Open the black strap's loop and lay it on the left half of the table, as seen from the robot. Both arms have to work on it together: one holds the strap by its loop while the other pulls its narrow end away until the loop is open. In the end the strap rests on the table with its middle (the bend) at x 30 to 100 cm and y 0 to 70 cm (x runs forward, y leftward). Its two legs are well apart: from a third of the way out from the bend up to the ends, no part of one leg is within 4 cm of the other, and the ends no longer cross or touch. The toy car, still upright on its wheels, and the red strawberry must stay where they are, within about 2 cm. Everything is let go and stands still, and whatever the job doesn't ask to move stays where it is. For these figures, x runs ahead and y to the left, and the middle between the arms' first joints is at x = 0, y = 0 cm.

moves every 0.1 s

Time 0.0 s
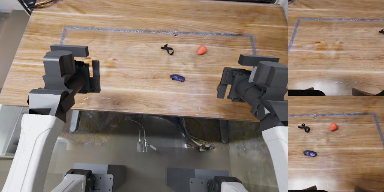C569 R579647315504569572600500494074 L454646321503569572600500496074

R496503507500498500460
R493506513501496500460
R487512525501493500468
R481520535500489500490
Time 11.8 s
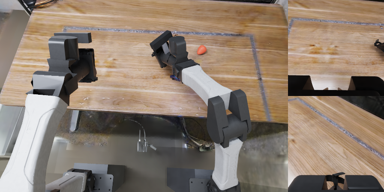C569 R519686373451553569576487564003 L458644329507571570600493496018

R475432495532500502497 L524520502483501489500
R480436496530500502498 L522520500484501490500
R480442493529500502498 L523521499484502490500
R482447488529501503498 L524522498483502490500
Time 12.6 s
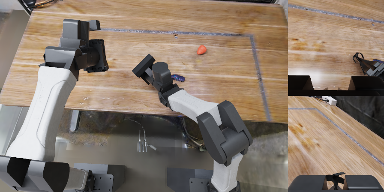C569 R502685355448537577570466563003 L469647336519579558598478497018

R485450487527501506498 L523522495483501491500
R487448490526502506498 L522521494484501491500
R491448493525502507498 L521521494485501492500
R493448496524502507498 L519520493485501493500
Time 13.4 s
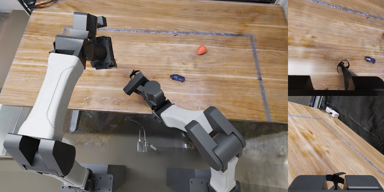C569 R495684346446523581568455558003 L476650338528583549595469499018

R499461499515502505498 L517519494486501494500
R499461500514502505498 L515519492486501494500
R501461503513502505498 L515518492487501494500
R503462505512502505498 L515518492487501494500
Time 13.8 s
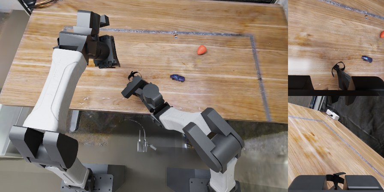C569 R493683345445521581568454557003 L478651339531584545594465500018

R505463506512502505498 L513517492488501495500
R505463506511502505498 L511516492489501496500
R505464506511502505498 L509515491490501497500
R504465506510502505498 L508514491490500498500
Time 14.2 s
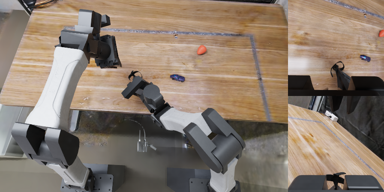C569 R494681345446518582568452555003 L479652340533584543593464500018

R502469506509502505498 L507514491490500498500
R501479504506501504498 L507515491490500498500
R501492502503500502498 L506515491491501498500
R501502500 L504510493494501499500
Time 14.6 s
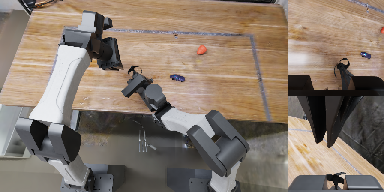C569 R493673346446508584571451551003 L481655338534586537593462503018

R500506499 L502503496
R500506499
R499505499
R499505499
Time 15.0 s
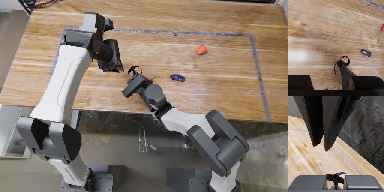C569 R494673346446508584571451551003 L481656337534587535593462503018

R500505499
R500505500
R499505500
R500505500
R500504500
R500504500
R500504500
R500504500
R500504500
R500504500
R500504500
R500504500
R500504500 L500502501501499499500
R500504500 L502505502500497498500
R500504500 L504512503500495496500
R500504500 L506518503500492493500
R500503500 L508524503499491492500
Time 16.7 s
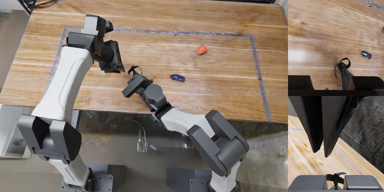C569 R494673346446509584571451551003 L482660337535587534591460508018

R500503500 L510520504500491491500
R500503500 L510511508503492492500
R500502500 L510508511505494494500
L510507510504496496500
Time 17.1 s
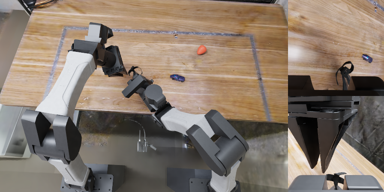C569 R494674346446510584570451551003 L484666339537586536588456515018

L510508508504498497500
L508509506502499498500
L505513504
L504515503
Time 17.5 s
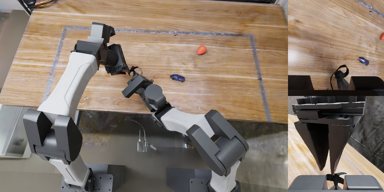C569 R494674346446510584570451551003 L487666341538584539588454513018

L504518503
L504519502
L503519501
L502519501
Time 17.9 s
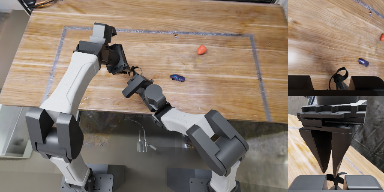C569 R494674346446510584570451551003 L488667342539583539588453513018

L501517500
L501517498
L501516497
L500515497
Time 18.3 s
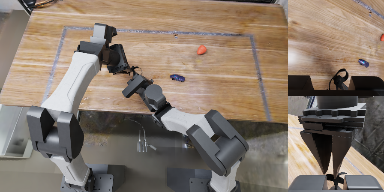C569 R494674346446510584570451551003 L488668343539583540587453513018

L500514497
L500514497
L500513497
L500508499
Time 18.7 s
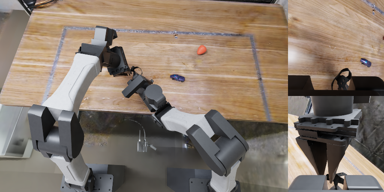C569 R494674346446510584570451551003 L488671342538584538587454515018

L500503501
hold
hold
hold
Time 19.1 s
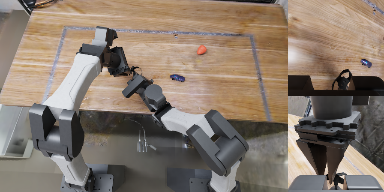C569 R494674346446510584570451551003 L488671342538584538587453515018

hold
hold
L499501500
L499503500
L499503500500500500495
L499503500
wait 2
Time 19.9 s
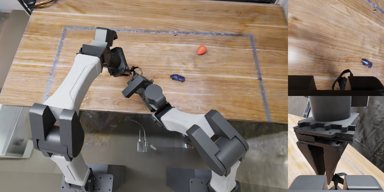C569 R494674346446510584570451551003 L488672342538584538587453515014

hold
hold
hold
L499501500500500500486
L499500500500500500486
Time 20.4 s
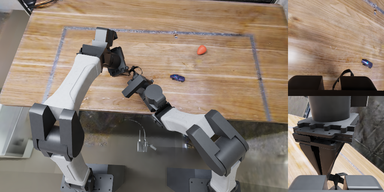C569 R494674346446510584570451551003 L488672342538584538587454515002

hold
hold
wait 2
L498498503
L496497505
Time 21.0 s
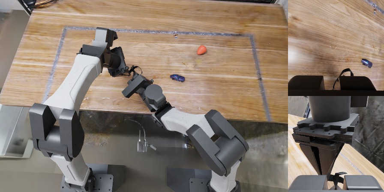C569 R494674346446510584570451551003 L488672342539584538587453515001

L492498512
L488499519
L484500525
L480498527
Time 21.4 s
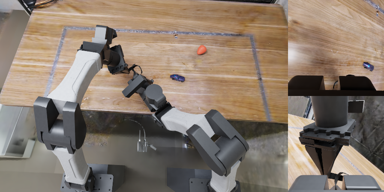C569 R494674346446510584570451551001 L487675347539584537587453516001

L482493521
L486491514
L489492509
L489494508
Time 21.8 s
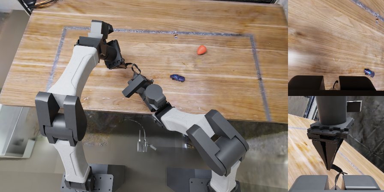C569 R494674346446510584570451551001 L484675353539583539587452515001

L488496507
L488496507
L487495507
L487494509
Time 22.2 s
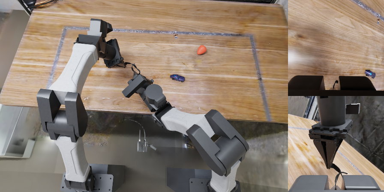C569 R494674346446510584570451551001 L483676354540584537587452515001

L487493508
L488493506
L489493504
L489493504
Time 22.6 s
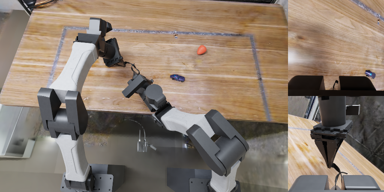C569 R494674346445510583570451552001 L482676355540584537586452515001

L490492504
L490492504
L491494504
L492497503
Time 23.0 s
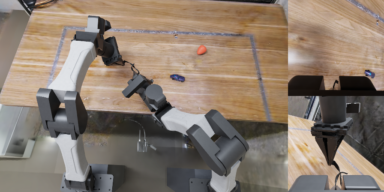C569 R494674346445509583570451551001 L481674355540584537587452514001

L494499503
L496500503
L497499503
L498500503
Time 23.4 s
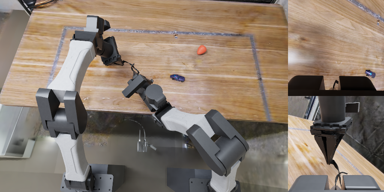C569 R493674346445509583570451551001 L480674355540584537587452514001

L498499503
L499499503
L499499503
L499500502
L499501502
L499501502
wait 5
R499502500 L500499502
R498503500 L502498502
R496505500 L504496502
R494506500 L507494503
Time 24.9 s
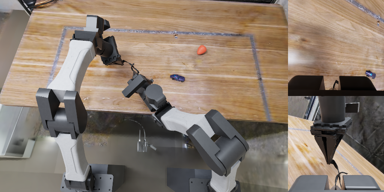C569 R493673346445509583570451551001 L480674356540584537587453514001

R492510500 L511492502
R490513499 L514492501
R490518499 L515492498
R491518500 L515493495
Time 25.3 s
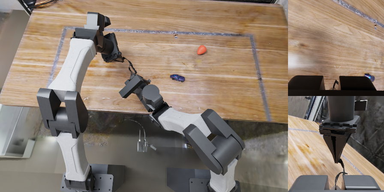C569 R490675346445509583570451551001 L481672359538583540588454513001

R491518503498502500500 L506490488497500498533
R491519504 L498486482496500498533
R490518504494502500500 L487480476496501497526
R489515504490502501500 L481473468497502497505
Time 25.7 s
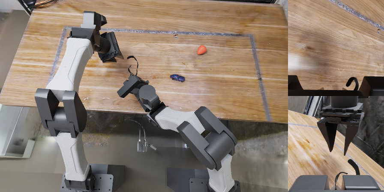C569 R490680348448513584571451551001 L475672360534584543588456516034

R489508502492501502500 L490473467497504497500
R490509502487502502500 L493470461499508498500
R492515500482503501500 L494473458501512500500
R491517500477503501500 L490479454503515503500
